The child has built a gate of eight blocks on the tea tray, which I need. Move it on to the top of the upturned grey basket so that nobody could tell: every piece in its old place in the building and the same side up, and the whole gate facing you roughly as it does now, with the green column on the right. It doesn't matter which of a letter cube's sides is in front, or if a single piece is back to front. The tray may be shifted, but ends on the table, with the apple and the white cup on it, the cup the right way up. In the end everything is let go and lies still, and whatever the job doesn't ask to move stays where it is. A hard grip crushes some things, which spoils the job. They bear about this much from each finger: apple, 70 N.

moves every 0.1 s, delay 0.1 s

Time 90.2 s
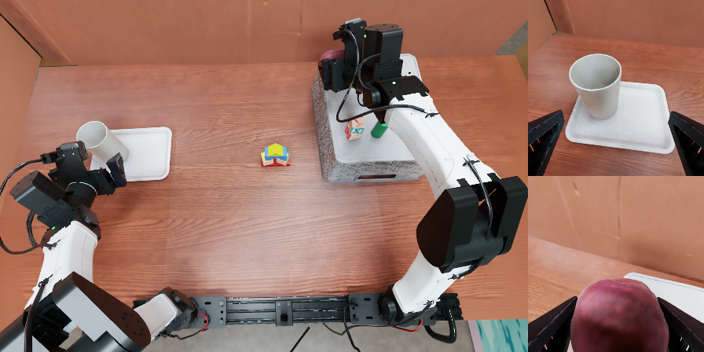C569 R538642377469555577594504535073 L400655318490547588599501510100

R475525482496498500500 L524483489504514501500
R474525482496498500500 L527485486503514500500
R470526480496498500500 L530482482504516500500
R476525482496499500500 L524483488505513501500
R475525482496499500500 L524483489505514502500
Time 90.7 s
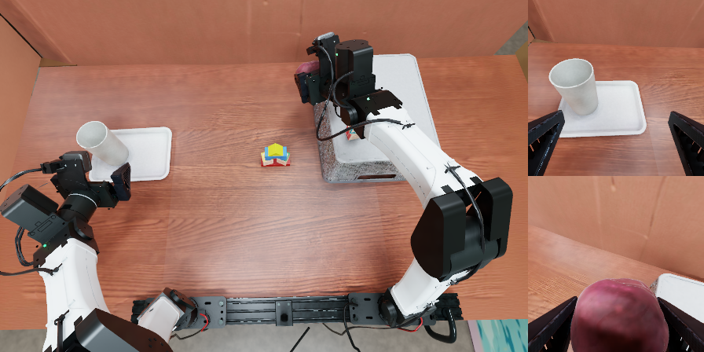C569 R523645371461553575590505543073 L409648311504544590600501495100

R475526482496499499500 L527484486504515500500
R471527480497498499500 L529480483505516501500
R478526483496499499500 L521478489507514503500
R477527482496499499500 L521474490508515504500
R475528482496499499500 L523472488507515503500
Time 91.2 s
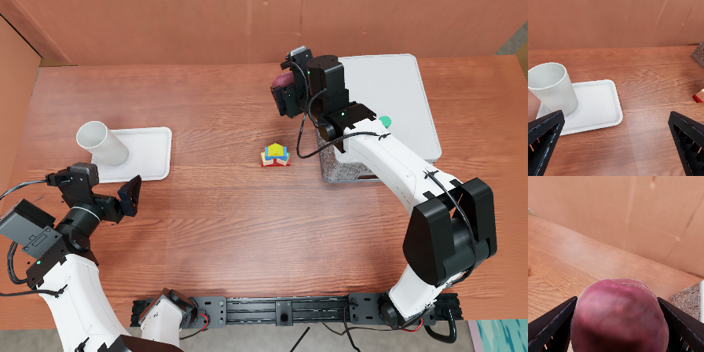C569 R510647366455551573586505550073 L419645303520543588598496480100

R471531481496498499500 L526466486509517504500
R478532483495499498500 L518467492510514506500
R477535484495499498500 L517467492511514507500
R476540484495499497500 L520469489510515506500
R472544483494498497500 L523466486510516506500
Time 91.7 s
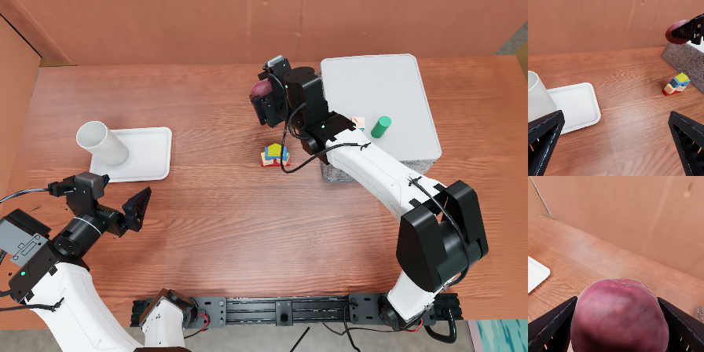C569 R497645360448545572583505556073 L429638296535540585593491465100

R478548485493499496500 L515469492512514508500
R477553485492499495500 L511472495513513510500
R475554486492499495500 L512476494511512507500
R471555485493498495500 L513476492510512506500
R477550487493499495500 L506479497510509507500
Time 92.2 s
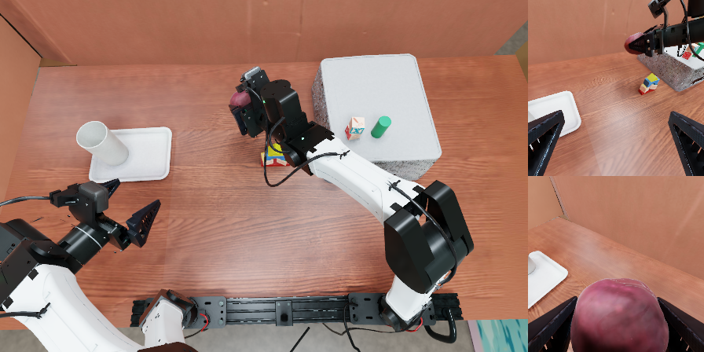C569 R483649354442544568578506562073 L438631289548536580587492451100

R476546488494499495500 L501483501511507509500
R474542489496499496500 L500486501508505506500
R468541489497498497500 L501487500506505504500
R474537491496499497500 L498488502506504503500
R473534490496499497500 L496490504506502503500
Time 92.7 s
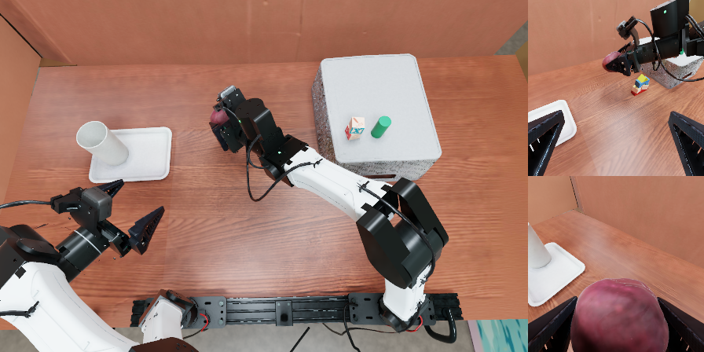C569 R469656347437545563573505569073 L441628287552534578583499445100

R471531491497499498500 L495492505505501503500
R466533490498498498500 L495492504504501501500
R474534491497499497500 L496492504503500501500
R473537490497499496500 L495492505503500501500
R471536491498499497500 L496493504
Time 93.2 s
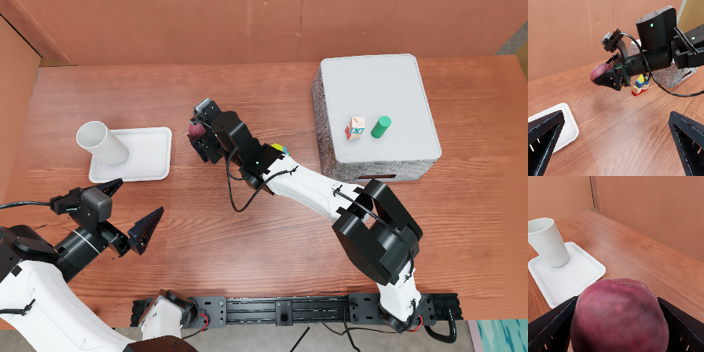C569 R456658342432543559567505574073 L440627287552533579583504444100

R467536491498498497500 L498496503
R475536491497499497500 L499498502
R473536490498499497500
R470536490498498497500
R465537489498498497500
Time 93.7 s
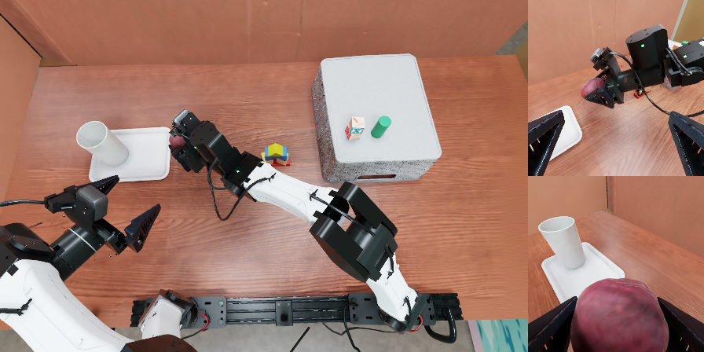C569 R443661338427540556562505578073 L440626288552531580583503445100

R474537490498498496500
R474540490498498496500
R472541491498498495500
R466543490498498495500
R476543491498499495500
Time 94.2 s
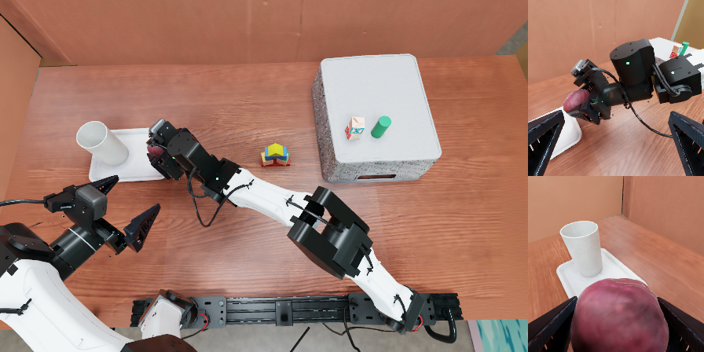C569 R428663333423538551557505582073 L440626288552531580583503445100

R476548492498499495500
R477550497498499494500
R479550501498500494500
R485552503497501493500
R489551503497501494500
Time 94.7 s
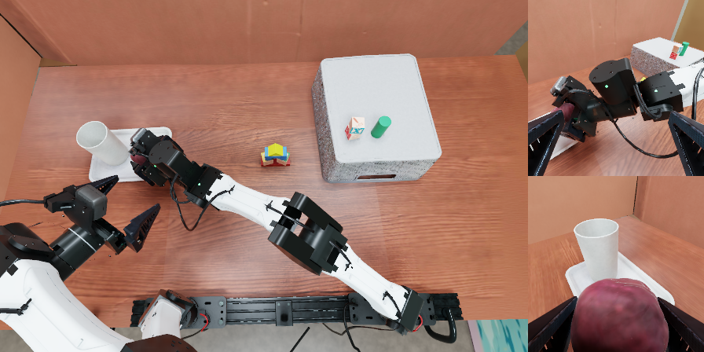C569 R417669331420537548553505585073 L440626288552531580583503445100

R491548503498501494500
R494547503498501494500
R495545502497501493500
R497543500497501493500
R498543500498501494500
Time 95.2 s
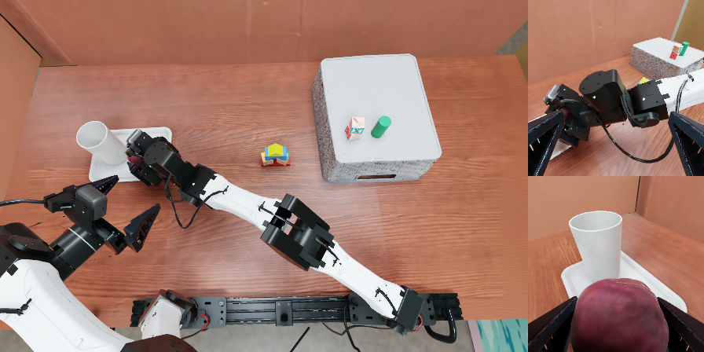C569 R413673333420537548553505585073 L440626288552531580583503445100

R498543500498501494500
R498545500497501493500
R499547500497501493500
R500544499497501493500
R502542499497501493500
